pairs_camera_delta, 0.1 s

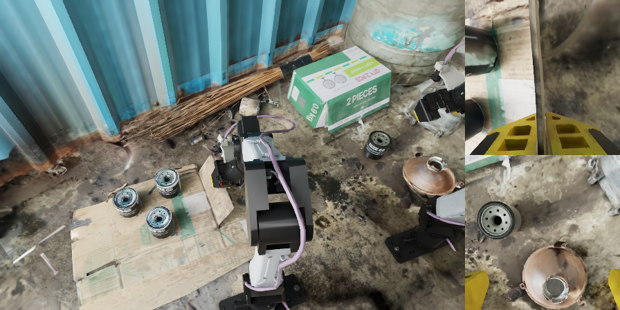R 543 -110 875, -8 31 95, 97 -19 14, 94. L -40 78 911, -53 40 75, 83 3 56, 3. Camera 842, 0 -59 -81

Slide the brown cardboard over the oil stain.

R: position x=+0 y=+0 z=+0 grip=+1 | L: position x=-1 y=-4 z=+0 rotation rx=+1.3 ry=-1.1 rz=+0.3 grip=-3
